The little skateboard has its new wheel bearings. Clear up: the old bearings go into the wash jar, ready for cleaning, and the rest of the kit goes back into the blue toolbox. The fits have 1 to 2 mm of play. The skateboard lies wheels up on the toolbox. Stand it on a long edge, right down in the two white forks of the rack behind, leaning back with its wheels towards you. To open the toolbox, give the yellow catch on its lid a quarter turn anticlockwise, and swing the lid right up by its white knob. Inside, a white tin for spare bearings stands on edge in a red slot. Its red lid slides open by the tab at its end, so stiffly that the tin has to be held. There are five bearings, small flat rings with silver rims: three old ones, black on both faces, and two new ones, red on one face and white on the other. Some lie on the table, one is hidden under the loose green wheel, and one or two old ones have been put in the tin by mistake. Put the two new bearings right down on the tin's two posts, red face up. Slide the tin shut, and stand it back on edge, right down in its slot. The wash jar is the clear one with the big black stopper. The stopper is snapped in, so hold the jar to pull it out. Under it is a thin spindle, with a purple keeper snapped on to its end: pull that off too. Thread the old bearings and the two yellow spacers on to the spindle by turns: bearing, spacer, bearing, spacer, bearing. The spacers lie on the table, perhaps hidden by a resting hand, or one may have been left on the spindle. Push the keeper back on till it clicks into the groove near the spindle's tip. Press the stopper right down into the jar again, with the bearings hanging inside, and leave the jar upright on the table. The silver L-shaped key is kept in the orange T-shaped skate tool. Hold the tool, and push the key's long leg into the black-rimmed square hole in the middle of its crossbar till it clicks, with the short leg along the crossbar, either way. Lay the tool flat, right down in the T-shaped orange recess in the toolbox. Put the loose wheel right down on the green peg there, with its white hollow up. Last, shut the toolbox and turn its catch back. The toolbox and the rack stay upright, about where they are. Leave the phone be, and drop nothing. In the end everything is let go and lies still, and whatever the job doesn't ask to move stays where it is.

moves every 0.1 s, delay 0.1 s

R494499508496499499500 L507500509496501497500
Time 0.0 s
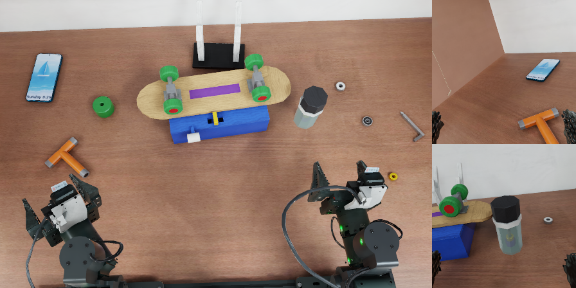C569 R562682310493510599599514506091 L415675295437503577575529560091

R489499517491499498500 L514500518493502494500
R484498525485499497494 L521497526490502491494
R484487530486500496494 L522485528492501489494
R488479528492502497500 L518480524497499489500
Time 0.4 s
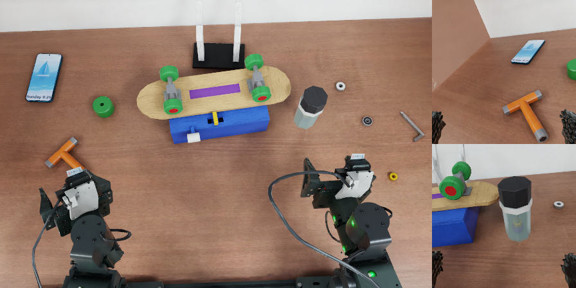C569 R557687316488529595599512509086 L423680303443522579580535548086

R488479530492502497495 L518481526497498488500
R486480532491502497495 L522483529495499488500
R486480530491501498500 L521483528497499488500
R485481530491501498500 L523483530498499487493
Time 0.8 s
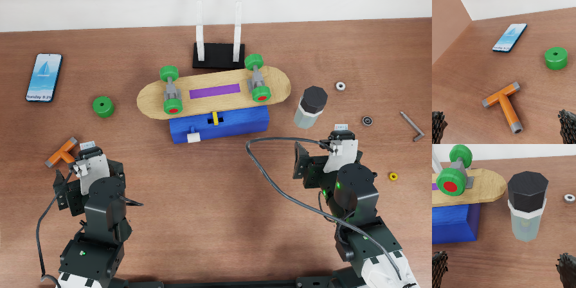C569 R552686325489545588599508508081 L429680311446539575584535542086

R483481532490500498500 L525484533496500486492
R483480531492500498500 L525484532497501487500
R482480532492500498492 L529485534496503486500
R480481533490500498492 L532487535494504485500
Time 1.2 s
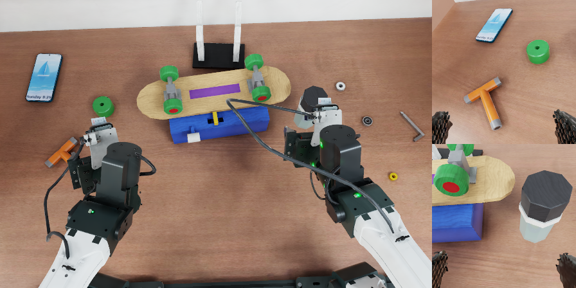C569 R547685333489560579599506509077 L435680319450553568587533538079

R482481531492500498500 L531486535496504486500
R481481533492500498500 L532488535495504485493
R479483533490500498500 L534489536493504485493
R480484532492499499500 L532488534495504486500
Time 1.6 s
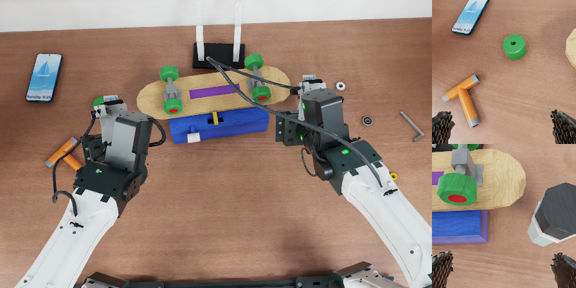C569 R541684342491574567599503510074 L443679329458568561591528531072

R479484533491499499492 L534489535494504485500
R477484533489498498492 L535490536492504485500
R476484532492498499500 L533490535494504486500
R475486533491498499495 L534492534493504486492
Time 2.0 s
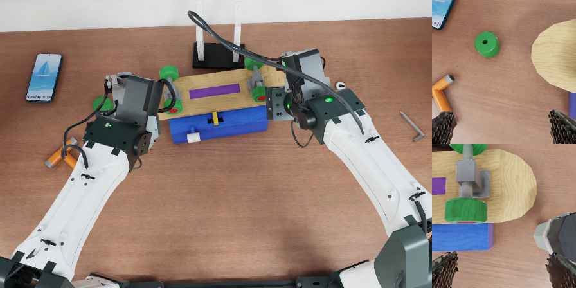C569 R536683351494584554599501511066 L451678338469579553595521525072

R475487533489498499495 L534491534491504486492
R476487533492498500500 L532491534493503487500
R476491530492498500500 L533493535493504486500
R477491527491498500500 L532493533492504486500
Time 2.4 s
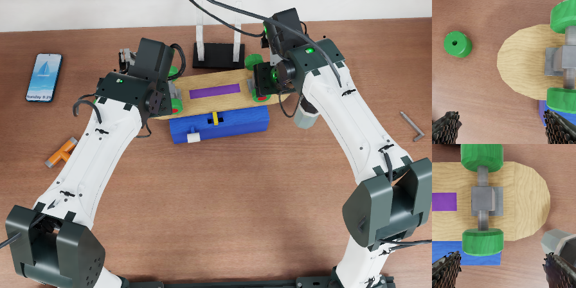C569 R531681359496592538599499513062 L460678347479588542597514519064

R478493527493498500500 L531493533493503486500
R483503520 L527498528494503488494
R487509513 L523502524495502489494
R491509507 L519503520496502491500
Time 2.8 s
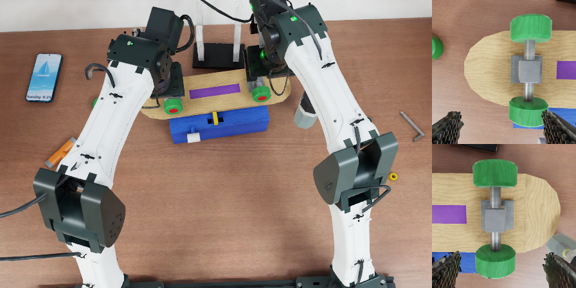C569 R527681365496595531599499514062 L468678355489594532599506515059

R493509503 L514502516498501493500
R495509499 L509503511500500495500
R495504499 L505504508501500496500
R495500500 L504505507502499497500
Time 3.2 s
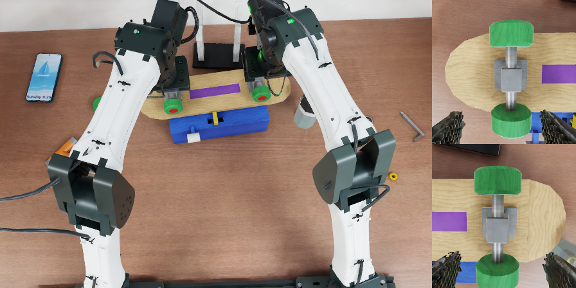C569 R526684366496595531599500514062 L470679357493595529599503513059

R495499500 L502508506
R495499500 L501512502
R496499500 L500511501
R498499500 L500507501
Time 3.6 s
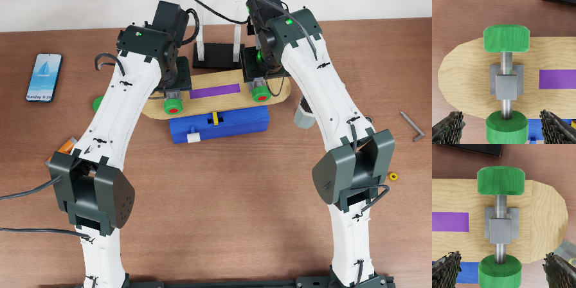C569 R525684366496595532599500515062 L471682358494595530599502513059

L500502501
L500498502
L501497502
L501497502
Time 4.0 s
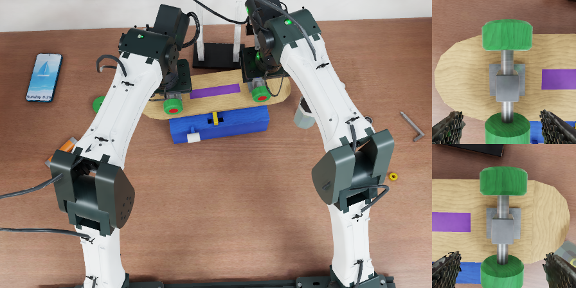C569 R525684366495595532599500515062 L471684358494595530599502514059

L500497502
L500497501
L499497500
L500498500
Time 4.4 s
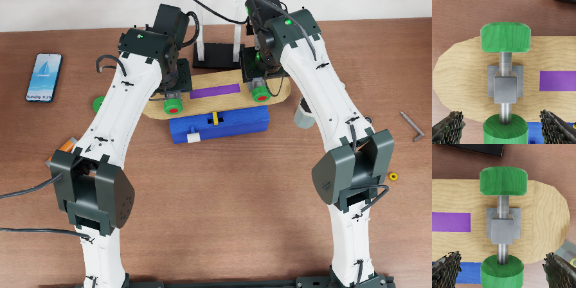C569 R525684366495595532599500515062 L471684358494595530599501514059

L500498500
L500498500
L500498500
L500498500
L499498500
L500498500
L500498500
L500498500
L500498500
hold
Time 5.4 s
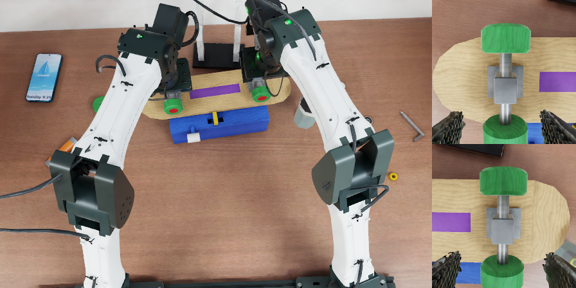C569 R525684366495595532599500515062 L471684359495595530599501515059

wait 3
R500506500 L500506500
R499513500 L500512501
R500520498499499500500 L500518501
R501520496 L500521500
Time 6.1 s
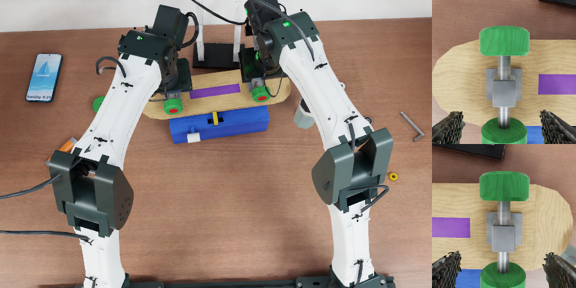C569 R525688367495595532599500515062 L471686359495595532599500515059

R500515498 L499521502
R500511500 L499520503
R500504500 L499516502
R501506500 L499518502497501501500
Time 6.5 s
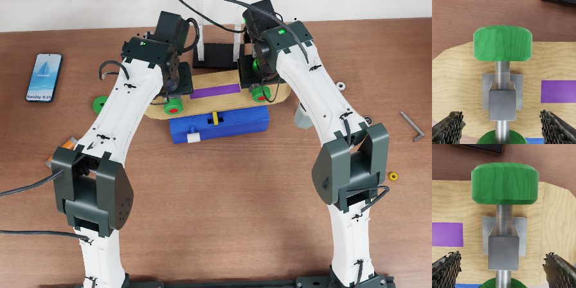C569 R524693368495595532599500515062 L471689360495594533599500515059

R501508501 L499519503497501501500
R501511501 L499521504497501501500
R502510499 L499522502496501501500
R502512499 L499525501495501501500
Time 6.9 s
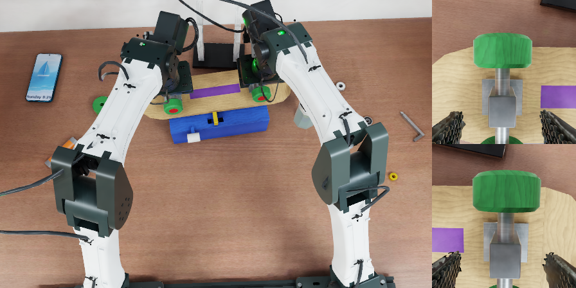C569 R524694369494594533599501515062 L471689362496594534599499515059

R502514500 L499528502495501501500
R502516501 L499530502495501502500
R502518501497499499500 L499531501494501502500
R503518499497499498500 L499529500494501502500
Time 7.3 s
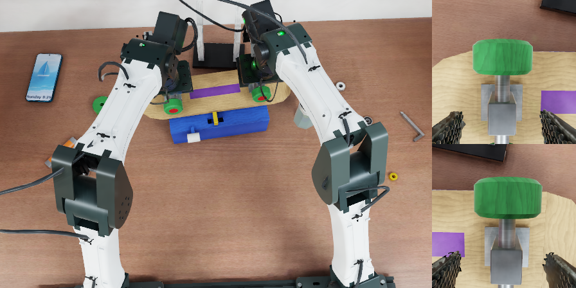C569 R523694370494594535599501515062 L471691363496594535599498516059

R502518498496499498500 L500526500495501502500
R503517498496499498500 L499524499495501502500
R503517498496499498500 L499523499495501502500
R503516498497499498500 L499523499495501502500
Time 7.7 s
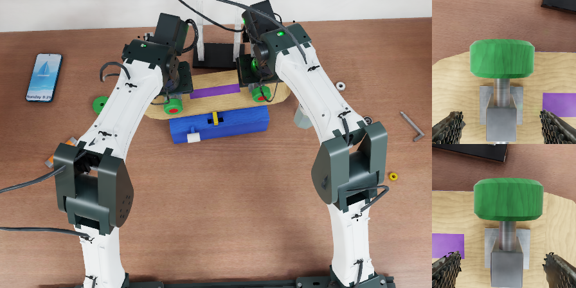C569 R523695370494594534599501515062 L471692363496594535599498516059

R503515499497499498500 L499522499495501502500
R503514498497499498500 L499519498495501501500
R502510499 L500512499497501501500
R502505499 L500504500
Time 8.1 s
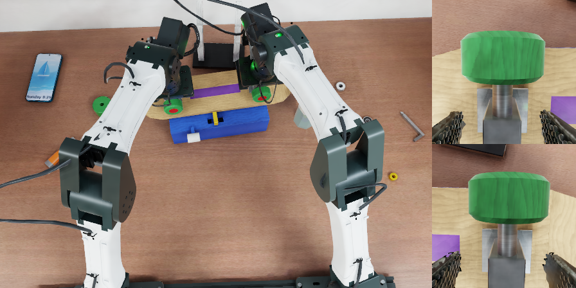C569 R524698369495595532599500516062 L471697362495595530599501515059

hold
hold
hold
hold
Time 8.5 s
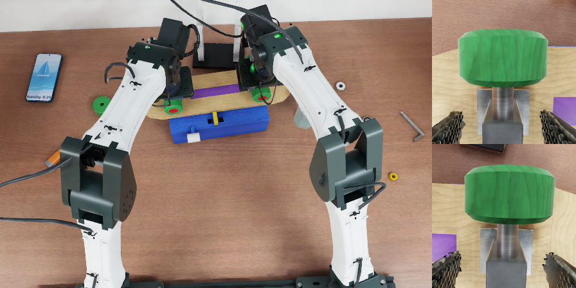C569 R524699369495595531599500516062 L471697362495595530599501515059

hold
R500499500500501500460 L500500500500500500460
R500499500500501500460 L500499500500500500460
R500499500500501500460 L500499500500500500463
R500499500500500501477 L500499500500500500478
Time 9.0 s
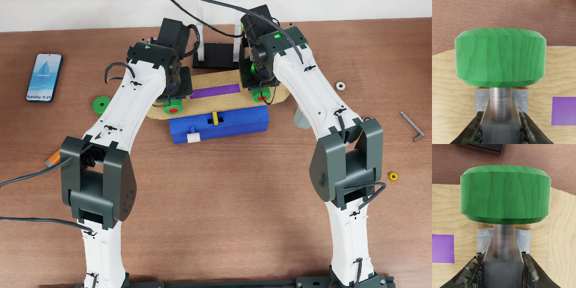C569 R524699369496595531599499516022 L471697362495595530599500514022

R499499500500500501478 L500499500500500500479
R499499500500500501478 L500499500500500500479
R498499500500500501479
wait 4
R499483503502500501490 L501482503502500499490
R498466505504500501490 L502465506504501499490
R499456512511501502490 L503457517512502499490
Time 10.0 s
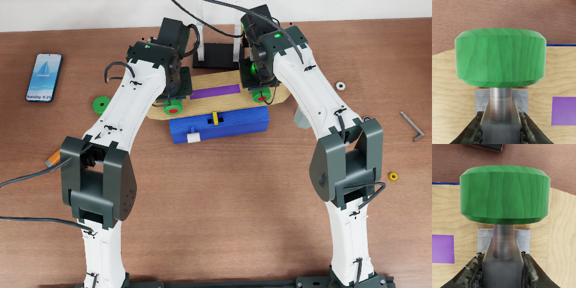C569 R524698368496596528599500515022 L471696361495596527599501514022

R500451522520502502490 L503454526520503500490
R502451523525503502490 L504455530525504500490
R506447519526505501490 L504452527527504501490
R507445515527505501490 L504450523528504501490
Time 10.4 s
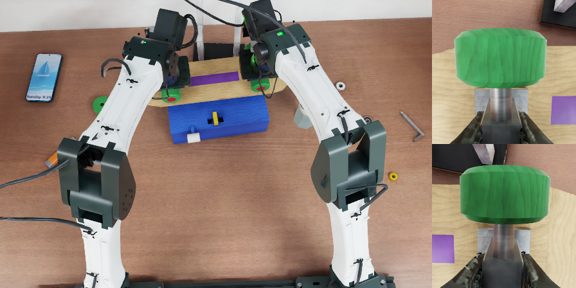C569 R524692376496589546599499512022 L471691371496590544599499511022

R505444515527505502490 L502447522528503501490
R505445513527505502490 L501447522528503502490
R505446513526505502490 L501448522527504502490
R505448512526505502490 L501449521527504502490
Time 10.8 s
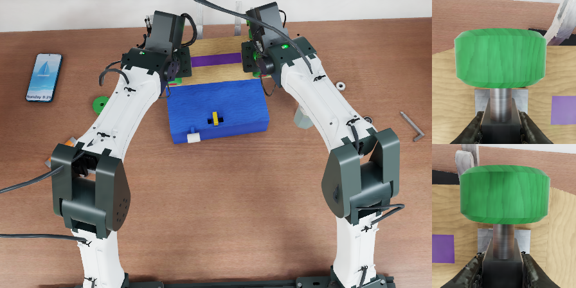C569 R525685383497574567600497507022 L472685380498576565600497506022

R504448513527505502490 L501448521528504502490
R503448512527505502490 L501447520528504502490
R503447512527505502490 L501446519527504502490
R502446512527505502490 L501444520528504503490
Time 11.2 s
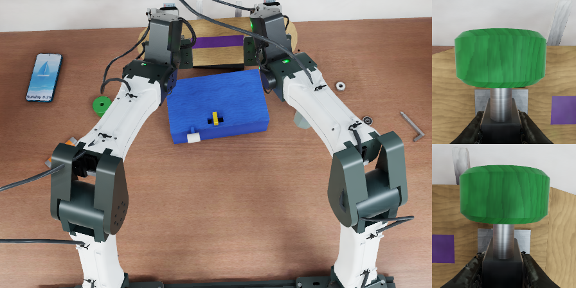C569 R526680390500555583600497503022 L473679389500557582600498502022

R503445513527505501490 L502443521528504502490
R505449513527506501490 L503448521528504502490
R506456513526506500490 L504457522527505501490
R507473516524505499490 L506476523525504500490
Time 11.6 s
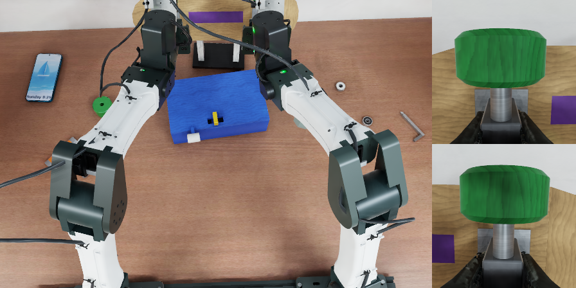C569 R526667397502527596600499498022 L473666398502529596600500498022

R505491519522504499490 L504493523523503500490
R503503513513503499490 L502504514514501500490
R502509510508502499490 L501511511508501500490
R502499510509501500490 L501501510509500500490
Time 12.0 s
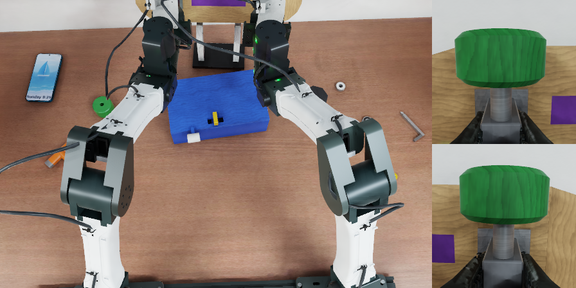C569 R527670403504510599600498496022 L474669405505512599600500495022

R502492511510501500490 L501493510511500500490
R502488508508501500490 L501489508509500500490
R501484507507501500490 L502485508507500501490
R500482508507500500490 L502482508507500501490
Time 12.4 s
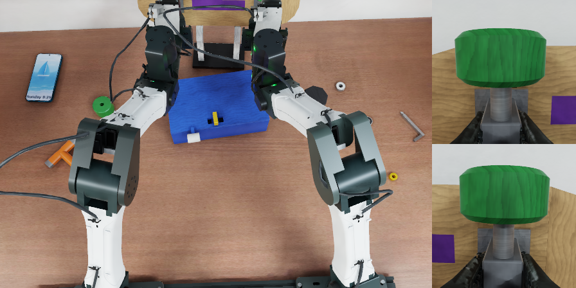C569 R527674405505506600600498495022 L474673407505507600600500495022

R499483509506500500490 L502483509507500500490
R499484509506500500490 L501485508506500500490
R499482509506500500490 L500484508506499500490
R498478509507500500490 L500479508507499500490
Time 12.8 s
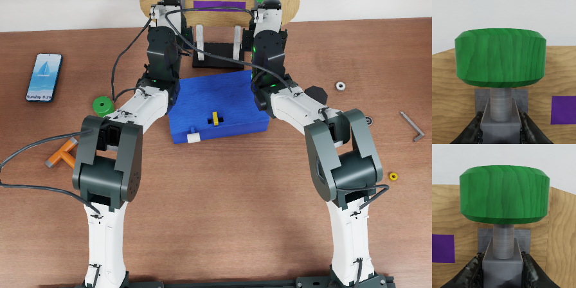C569 R528677407505506600600498495022 L474675409505508600600500495022

R499478508507500500490 L500479507507499500490
R499478506506500500490 L501479505506500500490
R499479505506500500490 L501480503506500500490
R498478504506500500490 L501479503506500500490
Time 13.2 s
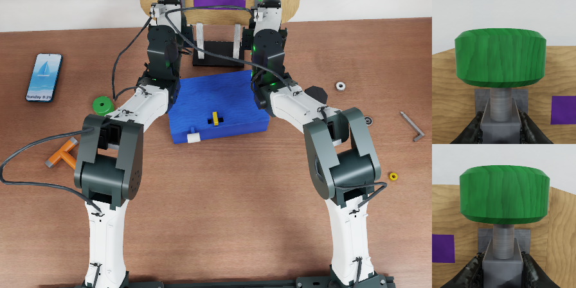C569 R528677408505505600600498495022 L474675410505507600600500495022

R499478504506500500490 L500480503506499500490
R499478504506500500490 L500479503506499500490
R499479504505500500490 L500480502505499500490
R499481502505500500490 L501481501505500501490
R499484501504500500490 L502485500504500501490
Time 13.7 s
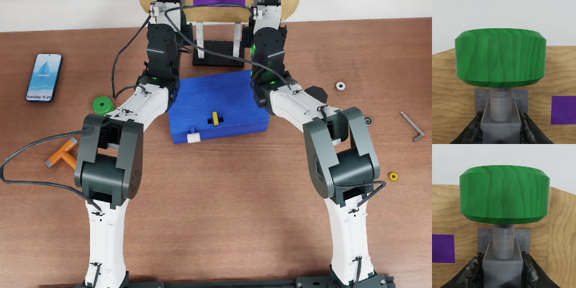C569 R527675409505503600600498495022 L474673411505504600600499495022

R500491500 L501492499
R501495500 L500495499
R501495500 L500496499
R500495499 L500496499
R500496499 L500496499
R500496500 L499496499
R501496500 L499496499
R500496500 L499496499
R500496499 L500497499
R500496499 L499497499
R500496499 L499497499
R500496499 L499497499
R500496500 L500497499
R501497500 L500497499
R500496500 L500497499
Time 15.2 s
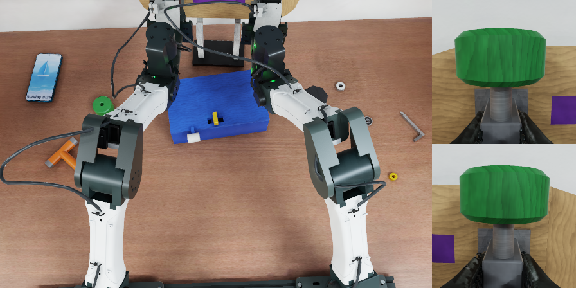C569 R527673409505501600600498495022 L474671411505502600600500495022

R500497499
R500497499
R501498499
R500498499
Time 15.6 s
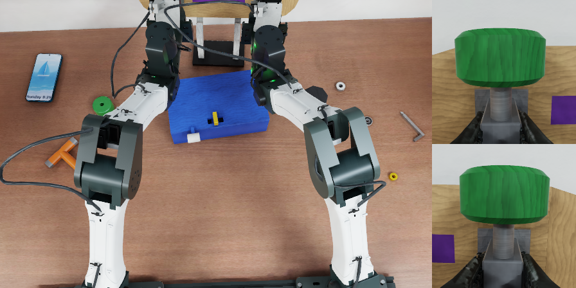C569 R527672409505501600600499495022 L474671411505502600600500495022

R500504497 L499506497
R500510495 L499512495
R500517492499500500490 L499519493498500500490
R502526491496501500490 L500528492495500500490
R504528492494501500490 L501530494494501499490
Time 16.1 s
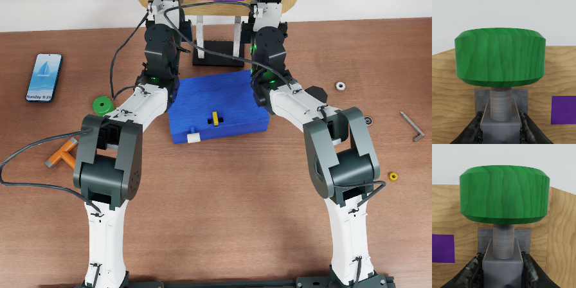C569 R527672408504498600600499496022 L473670410504499600600501496022

R504526492494502499490 L501528494493501499490
R503523492493502499490 L501525494493501499490
R504523492492502499490 L501526494492501499490
R504520492493502499490 L501523495492501499490
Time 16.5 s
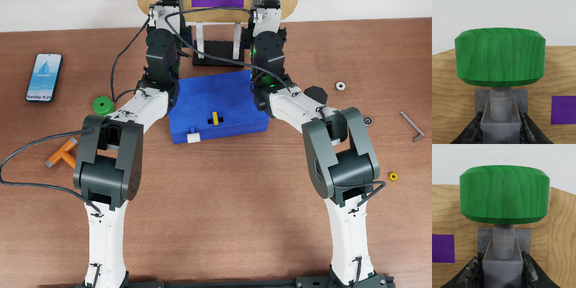C569 R527675408503501600600499497022 L473673409504502600600501496022

R505523492492502499490 L502526494491501499490
R505526491491502499490 L502529494490501499490
R505528490490502499490 L502532493489501499490
R505528491491502499490 L502532494490501499490
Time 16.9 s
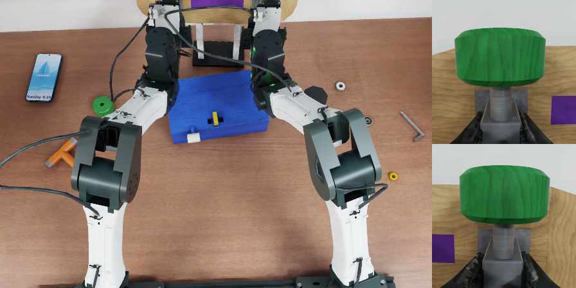C569 R526675407503504600600500497022 L473672408503505600600502497022

R505528492492502499490 L502532495491501498490
R505528493493502499490 L502533496492501498490
R505529493493502499490 L502533496492501498490
R505529493493502499490 L502533496492501498490
R505529493493502499490 L502533496492501498490
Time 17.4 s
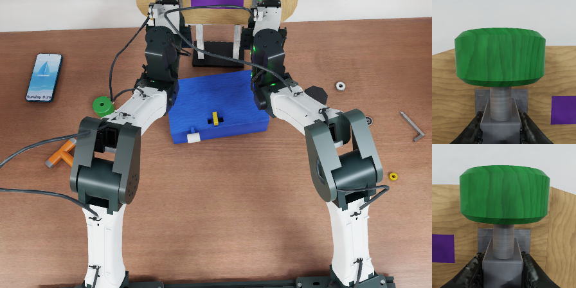C569 R527675406503505600600500497022 L473672407503505600600502496022

R505528494493502499490 L502532497492501498490
R504528496493502499490 L501532499493501498490
R504528497494502499490 L501532499493501498490
R503527497494502499490 L501531499493501498490
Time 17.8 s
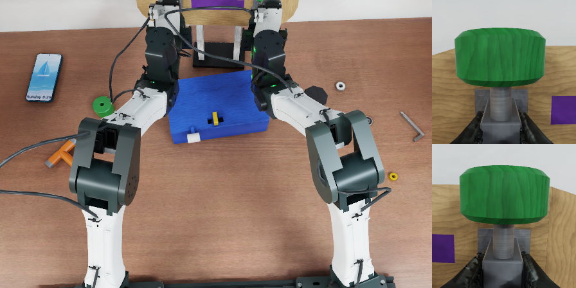C569 R527675406504505600600500496022 L473672407504506600600502496022

R503527497494502499490 L501530499493501498490
R503527497494502499490 L500530500493501498490
R503527498494501499490 L500530500493501498490
R503527498494501499490 L501530500493500498490
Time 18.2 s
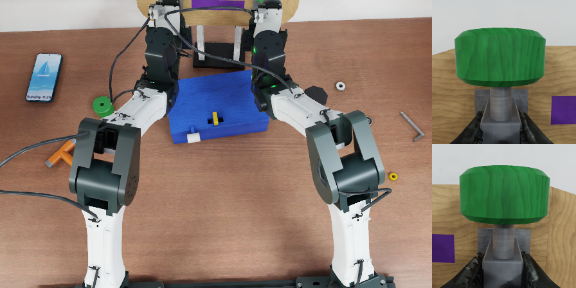C569 R527675405504505600600500496022 L473672407504506600600502496022

R502512502497501499490 L502516503496500498490
R502499505500501500490 L501501507500500498490
R502491507502501499490 L501494508502501497490
R501484508504501499490 L501488510503501498490
R500477510505501499490 L502481511505501498490
R500470511507501499490 L502473513507500498490
R500473512508501499490 L503476514507500498490
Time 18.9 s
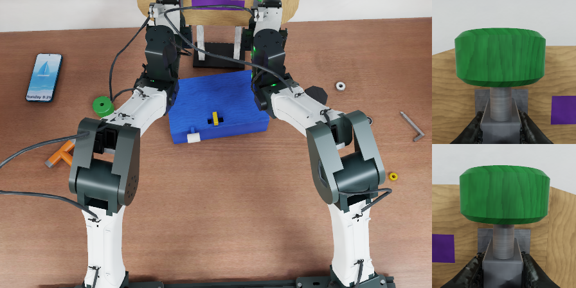C569 R527675406505507600600500495022 L474672407505507600600501495022

R499476513508500499490 L502479514508500498490
R498482514508500499490 L501484513507500498490
R497487514507499500490 L500489513507499499490
R496489514507499500490 L500490513507499499490
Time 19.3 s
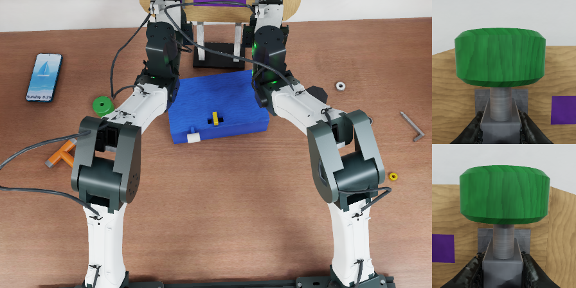C569 R528674407506506600600499495022 L474673409506506600600500494022

R496486513507499500490 L500487512507499499490
R496483512507499500490 L500484510507499499490
R496483511507499500490 L499484509506499499490
R496484510507499501490 L499484508506499500490
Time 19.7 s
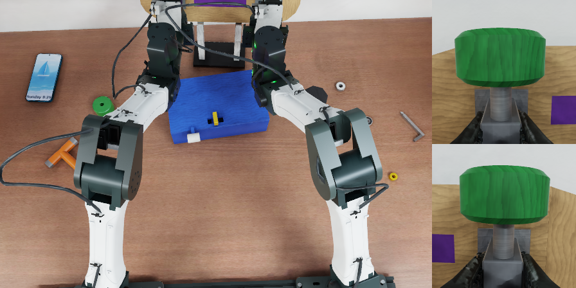C569 R528675408506505600600498495022 L475673410506506600600500494022

R496484510507499501490 L500484508506499500490
R496484510507499501490 L500484508506500500490
R496485508506499501490 L499485506505500499490
R497486504504499500490 L500487503504500499490
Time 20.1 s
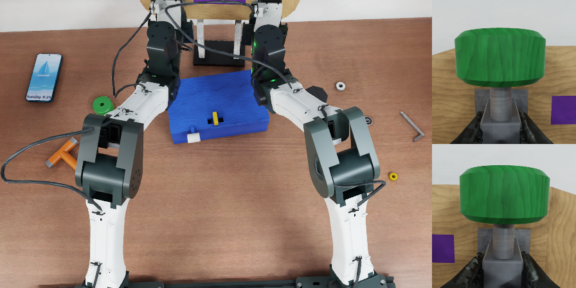C569 R528674410505502600600499495022 L474672412505503600600500495022

R498489502503499500490 L501490502503500499490
R499493501 L500494501
R499498500 L500498500
hold
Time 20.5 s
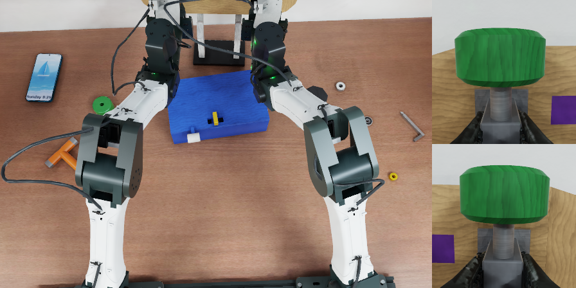C569 R527671411505499600600498495022 L474669413505501600600500495022

hold
R499509497 L499509497
R500517494499500500490 L499517495499500500490
R500521494497500500490 L499521494497500500490
R501532492494500500490 L499532492494500500490
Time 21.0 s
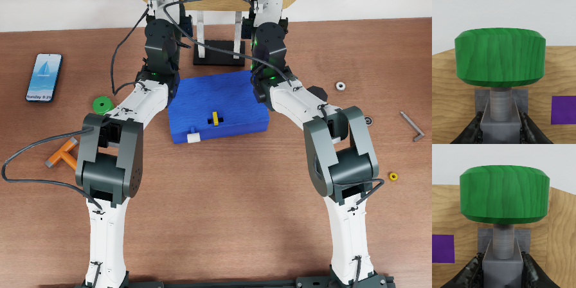C569 R527669411505495600600498495022 L474668412505497600600500495022

R501535491493500501490 L499535491493500501490
R501532492493500501490 L500532492493500501490
R501530492492500501490 L500530492492500501490
R502527492492500501490 L499527492492500501490
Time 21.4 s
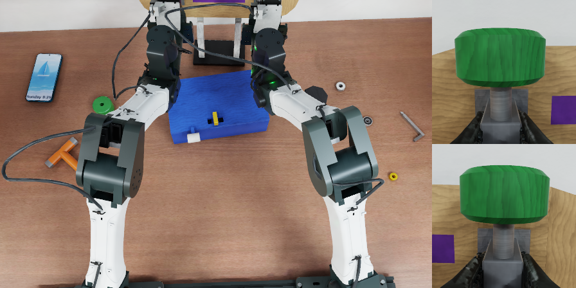C569 R527673409505498600600498495022 L474672411505499600600500495022

R502527491491500501490 L499528492491500501490
R502523492492501501490 L499523493492500501490
R501522491491501501490 L499522492491500501490
R501523490490501501490 L498523491490500501490
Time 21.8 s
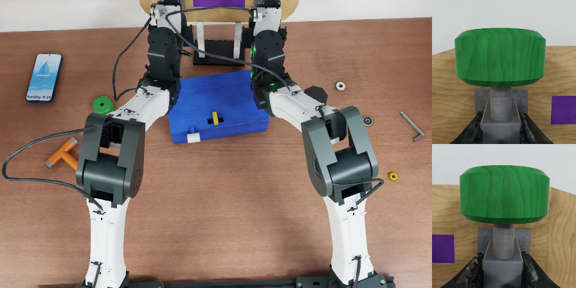C569 R528677409505502600600498495022 L474675411505503600600500495022

R501522489490501501490 L498522490490500501490
R502516490493501501490 L498516490493500501490
R502511490495501501490 L499511491495500500490
R502506491497501501490 L499506492497500501490
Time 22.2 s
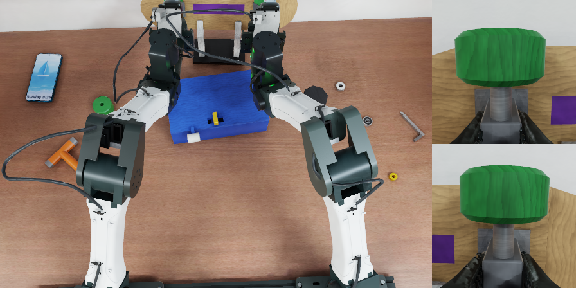C569 R527681408505508600600498495022 L474680410504509599600500496022

R502505491497501501490 L498505492497500501490
R502505491497501501490 L498504492497500501490
R502505491497501501490 L498505492497500501490
R502505493497501500490 L499505493
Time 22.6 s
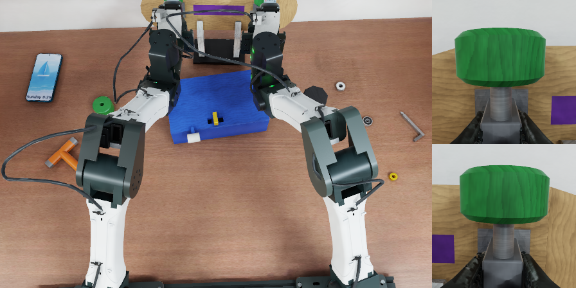C569 R527682407505509600600499495022 L474680409504510599600500495022

R502504495 L500505495
R502504497 L500505497
R502503498 L500505499
R502503499 L500505499
